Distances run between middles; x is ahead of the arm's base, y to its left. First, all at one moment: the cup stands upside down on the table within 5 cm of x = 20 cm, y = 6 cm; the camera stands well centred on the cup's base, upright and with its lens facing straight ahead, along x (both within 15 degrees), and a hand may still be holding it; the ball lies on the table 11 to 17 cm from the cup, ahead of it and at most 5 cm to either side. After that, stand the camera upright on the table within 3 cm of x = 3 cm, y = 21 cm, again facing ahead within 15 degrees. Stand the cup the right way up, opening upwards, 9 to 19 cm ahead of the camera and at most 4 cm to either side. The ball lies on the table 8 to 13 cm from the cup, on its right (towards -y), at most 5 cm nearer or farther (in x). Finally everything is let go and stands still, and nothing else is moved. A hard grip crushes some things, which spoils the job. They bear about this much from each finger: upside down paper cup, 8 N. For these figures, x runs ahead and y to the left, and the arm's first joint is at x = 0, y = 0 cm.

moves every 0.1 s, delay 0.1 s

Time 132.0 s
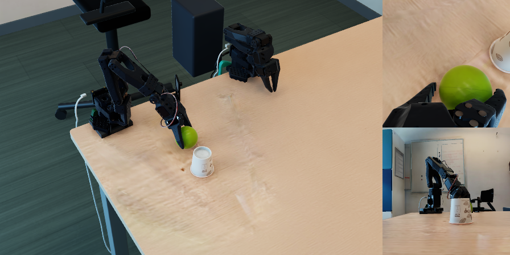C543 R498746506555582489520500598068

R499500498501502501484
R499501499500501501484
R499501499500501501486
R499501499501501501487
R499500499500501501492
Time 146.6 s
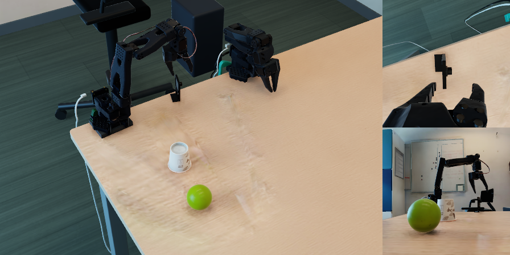C543 R489727553501600502402502478045

R497500500
R497500500
R497500500
R497500500
hold
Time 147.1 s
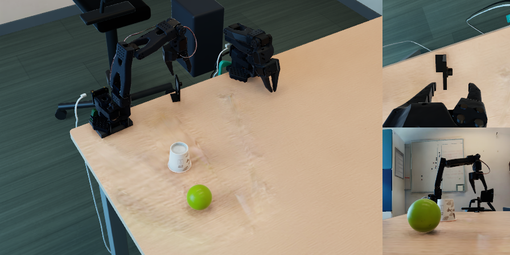C543 R488727553500600501403501478041

hold
hold
hold
R500508500
R501516501
R501522501
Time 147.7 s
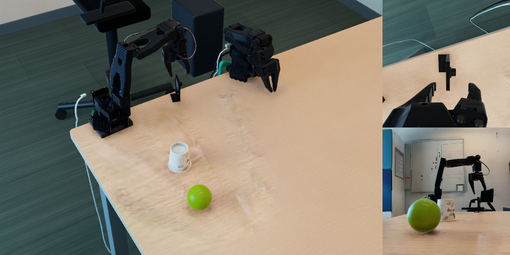C543 R487730552498600500403498477041

R500524500500499500500
R500518500500499500495
R501513500501500499495
R505507499500501500484
R509501498500503500484
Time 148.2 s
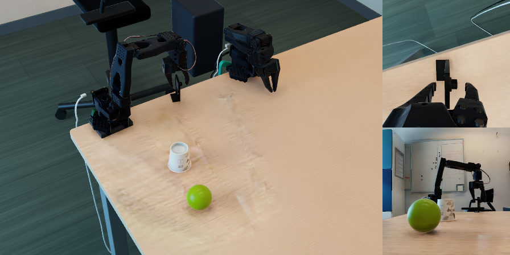C543 R488739553498600499403498477035

R507500499500502499484
R503500498500501500485
R501500498500501500487
R501500499500501500490
R501500499500500500490
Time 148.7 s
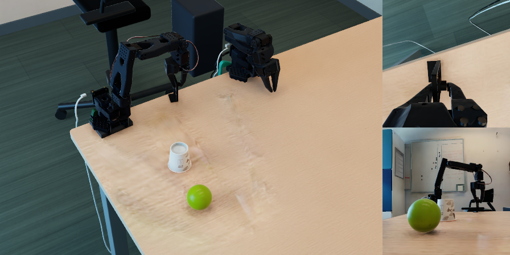C543 R489739553499600500402499478014

R501500498500501500494
R501500499500501500495
R501500499500500500494
hold
hold
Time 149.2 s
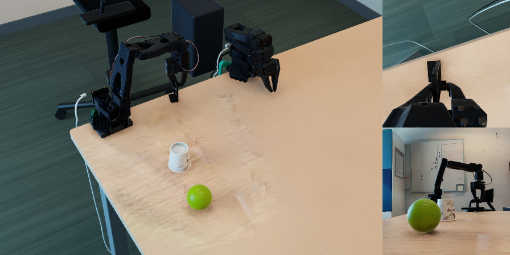C543 R489739553499600500402499479014

hold
R500489499
R501478498501501499490
R501477492502504498490
R500479485502506498490
R502482471503512495490
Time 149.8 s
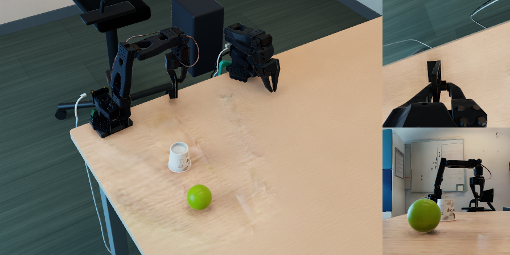C543 R489733550498600499402497482014

R504485460504518492490
R502487449503525493490
R500487441502530493490
R501485440501532491490
R503484442500532491490
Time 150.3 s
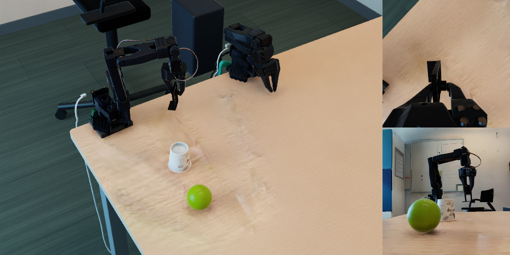C543 R490726524507600501403506525014

R503486440498532492490
R501488438497532493490
R500489441497528495490
R500490445497524495490
R501494459498516497490
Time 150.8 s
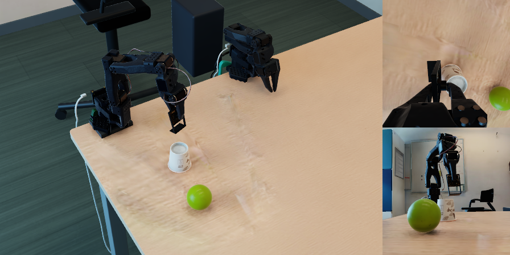C543 R491719492518598490433519572014

R501497472499510499490
R501503483500506501490
R500507491502503502490
R501504497
hold
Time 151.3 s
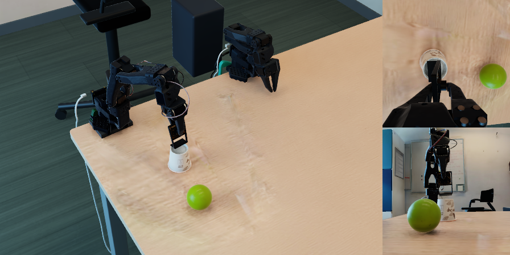C543 R491720481515598488445519581014

hold
hold
hold
R501503500501500501490
R501508500502500503490
R501509500503501503490
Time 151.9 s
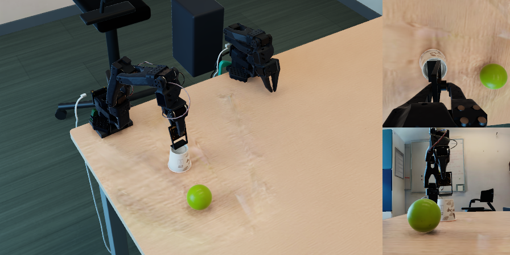C543 R491721481514598489445517581014

R502508500502502502490
R503507502502500502490
R504508503502499503490
R503507503502499503490
R502505502
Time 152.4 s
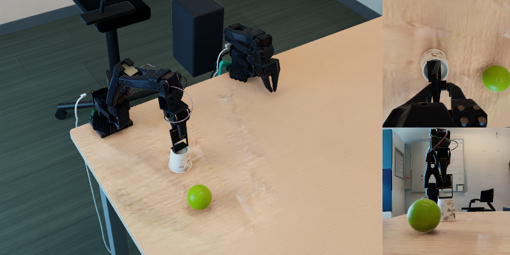C543 R492722480512599490444515582014

R502505502
R501505502
R501505502
R501505502
R500504503
R500504502
R500504502
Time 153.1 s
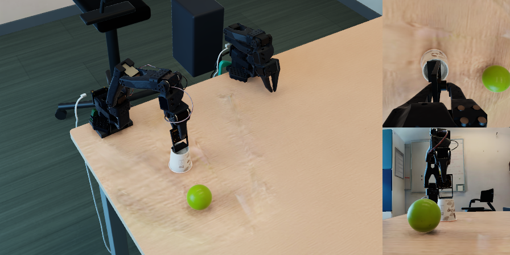C543 R492722480512599490444515582014

R500503502
R499503501
R500502501
R500502501
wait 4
R499491499497499496490
R499481500493498492490
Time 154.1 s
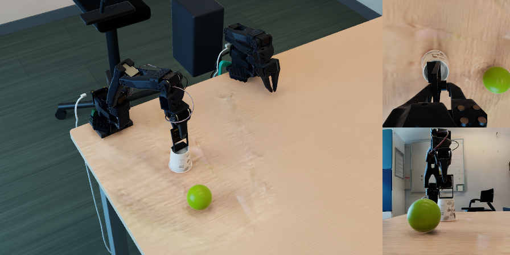C543 R492723481512599491444515582014

R499479503493500491490
R499478504493502490490
R502483513495502490490
R504488521498503492490
R505496537502502495490
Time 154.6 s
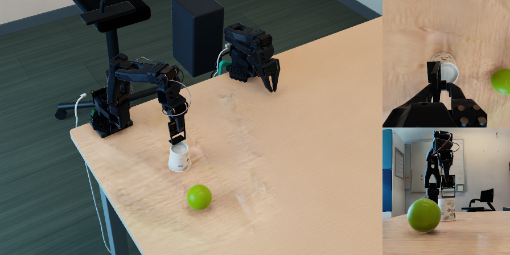C543 R491722488511599493445512582014

R506500550503502495490
R506502556503499496490
R507503556503497497490
R509503555502496498490
R510504554502496498490
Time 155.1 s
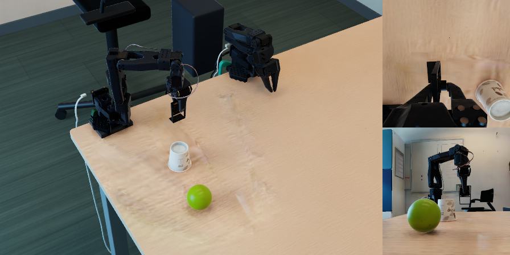C543 R491729516501600500445500584014

R510504546501498498490
R510500538501499496490
R510498526502500495490
R510498518502500494490
R509501510502501493490
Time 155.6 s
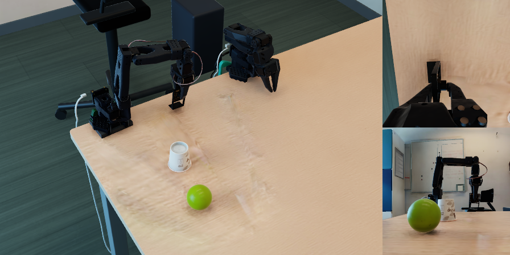C543 R491736535491600497443497582014

R508505506503501493490
R508504503503501494490
R509502502503500493490
R508501501502500494514
R506499501502501496500
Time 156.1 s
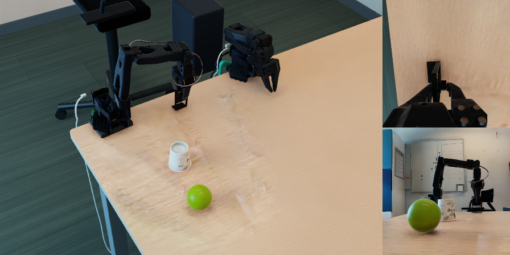C543 R492739538496600499443498582015

R505498500501500497500
R510489502503500492492
R511489502503501492490
R511489502503501492493
R508492501502500494500
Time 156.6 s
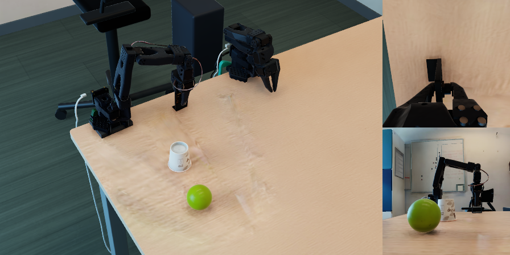C543 R491742537491600497443497582017

R505495501502500496500
R503497500
R502498500
R500498503501499498500
R499497505501497498500
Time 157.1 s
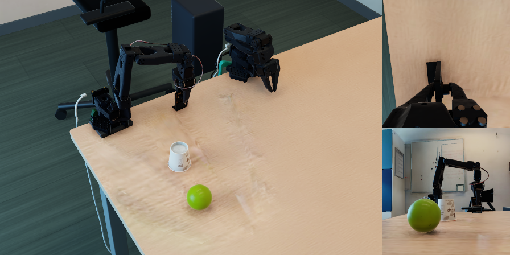C543 R492740538496600499443498582016

R499498503
hold
hold
hold
hold
R497497501500499501522
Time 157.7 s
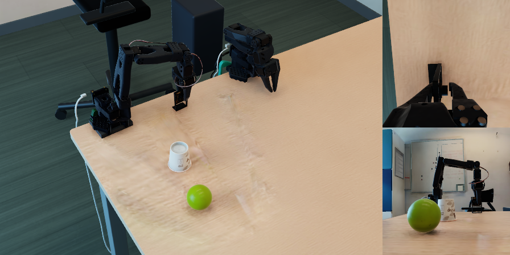C543 R493740539498600500442499582016

R496494503499498501522
R498484503500498500517
R499473501500499500506
R501474497501501498500
R502480494501503497500
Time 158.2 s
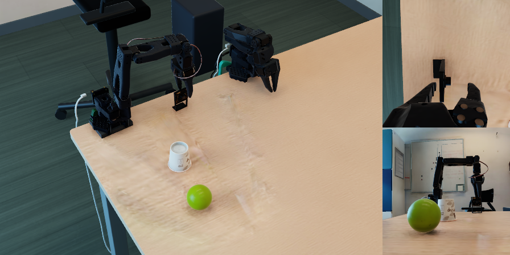C543 R492732540499600500440499580040

R502489489502507495500
R503496486504510491500
R504500477505515486508
R505500470506520481508
R504501461507525475512
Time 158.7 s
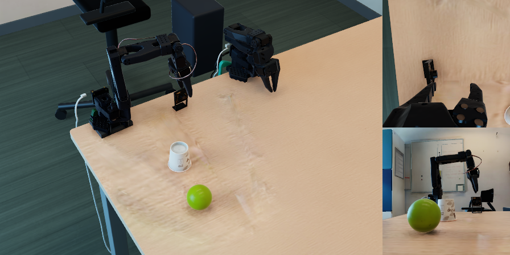C543 R494728532517598506454503589045

R505501456506529471508
R504501452504531470512
R504501451502531469508
R503501453499528470511
R502501457497525472507
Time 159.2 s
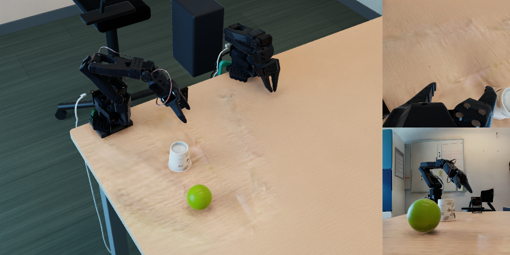C543 R497728509567573490508507599062

R500502463497521477508
R499504467497517482505
R499504472497514485506
R498507475498512488500
R500505477497511488506
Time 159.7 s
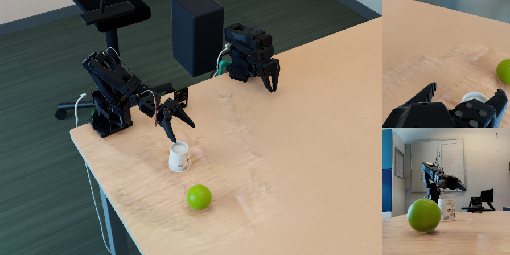C543 R499727491584537461541503591073

R500505479497509489500
R499507484498507493500
R499510488499505496500
R499509493500503498500
R498509496
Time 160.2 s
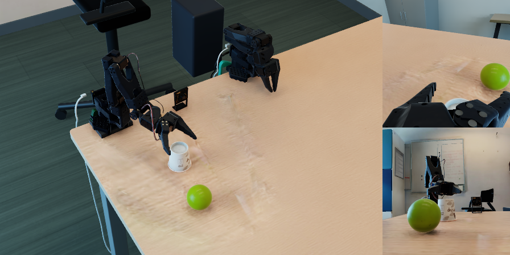C543 R499730484584521450552501586078

R499505497
R499503498
R499501498
R499501498
R499501498
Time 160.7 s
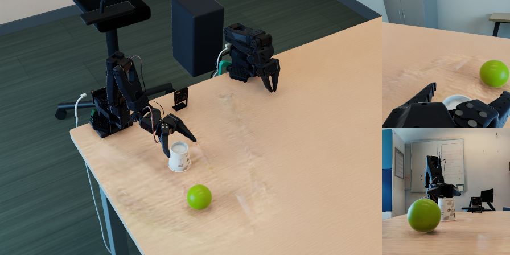C543 R499731483583522449552500585078

R499501498
R499502499
hold
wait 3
R500505503
R501510506500498500500
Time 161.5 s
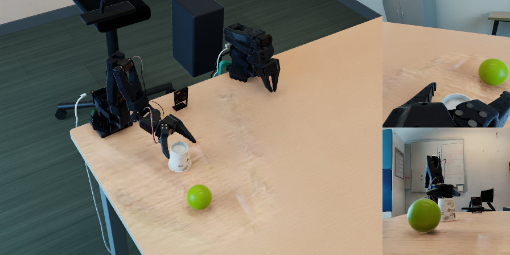C543 R499732483583522448553500585078

R501518505
R501522503
R500524503
R500522503
R500516503
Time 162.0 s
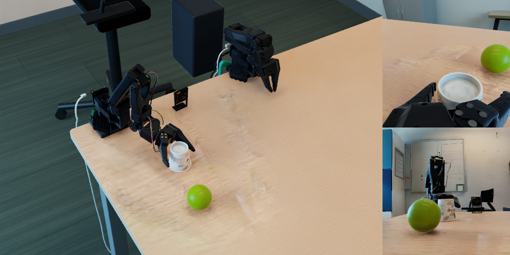C543 R498741483583521449553500585078

R501510502
R501505502500499500495
R501502501500499500495
R501500501500499499495
R500500501500500500495
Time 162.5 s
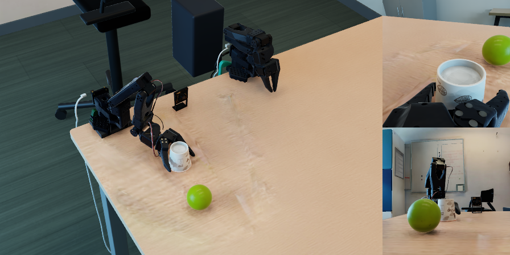C543 R498744483583522449553500585074

R499500500500500500495
R499500498500501500495
R499500498500501500495
R500500500500500500495
R499500499500501500495
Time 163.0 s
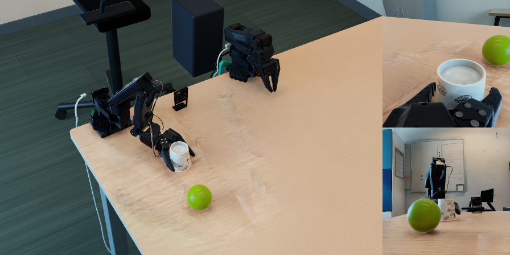C543 R498744483583521449553500585066

R499500499500500500495
R499500499500501500495
R499500499500501500495
R500500499500500500495
R499500499500500500495
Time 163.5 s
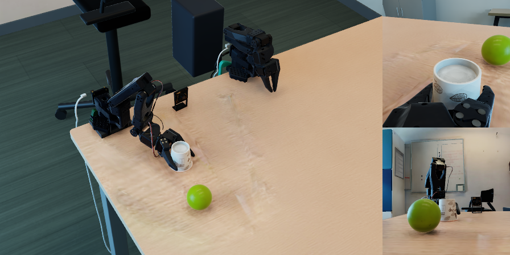C543 R498744483583521448553500585058

R500500500500500500495
R500500500500500500495
R500500500500500500508
hold
R499496501499500502500
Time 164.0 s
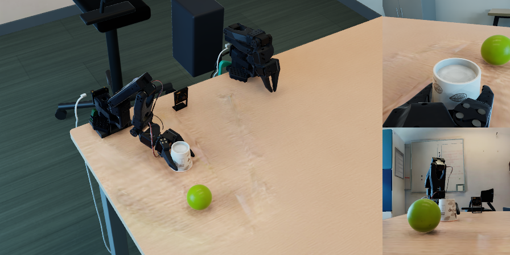C543 R498744483583521448553500585058

R499492502499499504500
R503482504493496505500
R505476507489493507500
R509478509479490510500
R512482512469486514500
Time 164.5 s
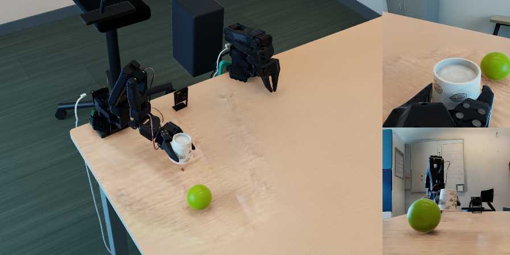C543 R499737484584521450548516586058

R515486514463485516500
R517486514458484516500
R515492515457485517500
R515494515456486516500
R515496515456487515500
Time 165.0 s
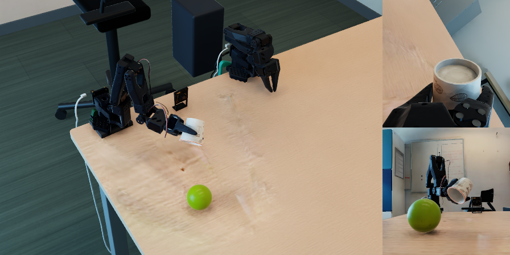C543 R506730491590515460510583555058

R514496514456488512500
R514498514455489512500
R514499515455490512500
R514500515455490511500
R514501515454491510500
